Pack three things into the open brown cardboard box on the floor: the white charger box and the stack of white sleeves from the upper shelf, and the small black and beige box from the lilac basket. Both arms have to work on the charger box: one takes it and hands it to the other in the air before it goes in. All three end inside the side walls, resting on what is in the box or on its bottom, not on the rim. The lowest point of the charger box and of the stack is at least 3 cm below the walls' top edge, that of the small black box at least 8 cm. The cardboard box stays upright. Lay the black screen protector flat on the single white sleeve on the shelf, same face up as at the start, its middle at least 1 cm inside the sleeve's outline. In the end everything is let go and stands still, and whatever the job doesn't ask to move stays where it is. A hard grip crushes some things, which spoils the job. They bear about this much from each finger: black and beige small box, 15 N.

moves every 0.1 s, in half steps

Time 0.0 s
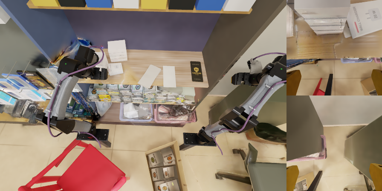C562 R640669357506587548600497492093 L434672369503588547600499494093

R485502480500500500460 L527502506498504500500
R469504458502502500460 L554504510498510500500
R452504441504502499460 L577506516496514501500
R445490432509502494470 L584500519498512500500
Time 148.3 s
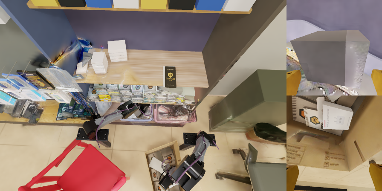C562 R553798225521593469587496548093 L489812410470515594587464533093

L550460508504508489500
L552460510502510489500
L554458510502510489500
L554460510503510491500
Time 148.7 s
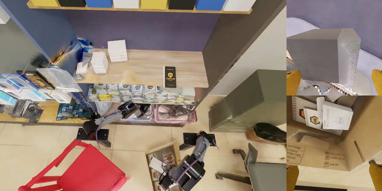C562 R553798225521593469587496548093 L491812411474516595588463530093

L552462510503510491500
L552466510501510494500
L551466512501508494500
L553464514501510494500
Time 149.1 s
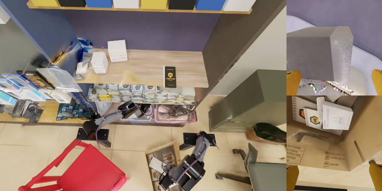C562 R553798225521593469587496548093 L493812411477517596588463528093

L555462518501510494500
L555464518501510494500
L556462520501510494500
L552466520501510494500
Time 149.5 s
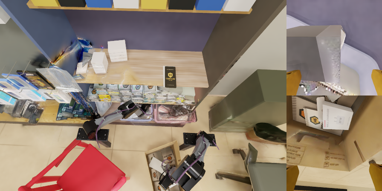C562 R553798225521593469587496548093 L496811413480517597589461525093

L548470519501508496500
L544470519501508496500
L539476516499508496500
L534486511497508496500
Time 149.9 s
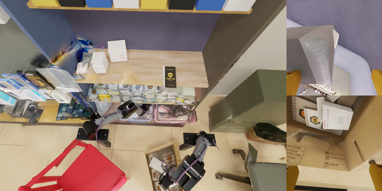C562 R553798225521593469587496548093 L500809415484517597588459522093

L538484508499508494500
L542482508499508492500
L542482508500508490500
L539482506500508490500
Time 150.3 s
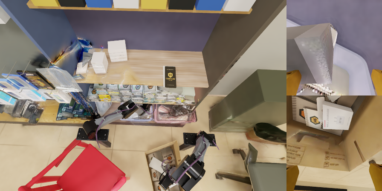C562 R553798225521593469587496548093 L502809415485518597589459521093

L541482506500508488500
L541484504500510488500
L545484501500510486500
L547484501500510486500
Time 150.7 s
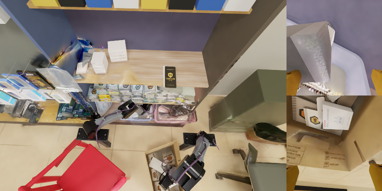C562 R553798225521593469587496548093 L503808416487519597588458520093

L548482498499510484500
L548482498499510484500
L544482499499510484500
L544480499500510486500
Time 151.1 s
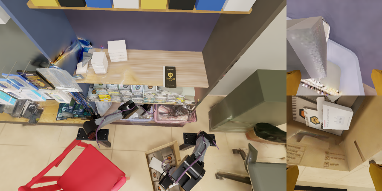C562 R553798225521593469587496548093 L506809415492520598588455517093

L540478500500508488500
L536478500500506488500
L535478501500504490500
L533476501500504490500
